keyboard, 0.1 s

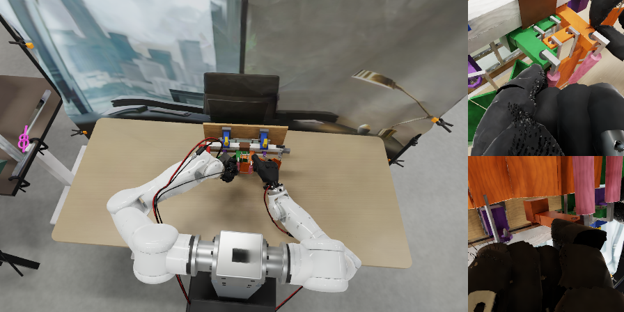R 96 1063 599, -80 28 53, -24 66 -71, 0, tips -2 -153 191, -9 -148 187, -21 -125 110, -6 -125 109, 8 -117 98. L 14 1094 612, 29 29 91, 40 82 -40, 0, tips 3 144 195, 3 142 186, -19 123 108, -9 124 94, 8 116 92. Camera 1262, 2 86 50, 100 -2 0

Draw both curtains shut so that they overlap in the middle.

R> d2 r1 s9 L> a2 s9
